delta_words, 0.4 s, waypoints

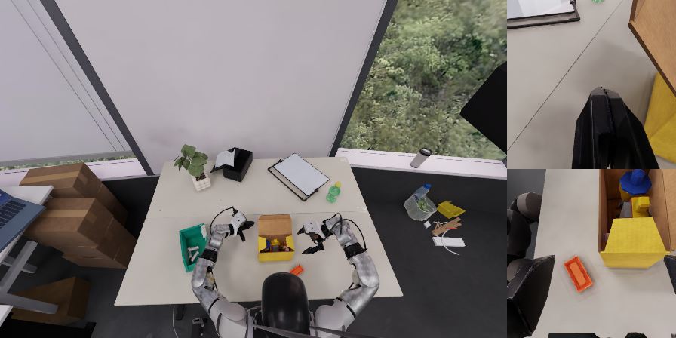R 192 865 341, -70 70 -13, -5 13 99, 83. L -14 911 449, 81 41 42, 47 -1 -88, 0. Camera 1039, -1 76 65, 100 1 0

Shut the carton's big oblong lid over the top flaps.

R near 1 tipnear 1 tipleft 1 open 1 L right 40 up 14 away 3 tipaway 1 cw 1 tipright 1
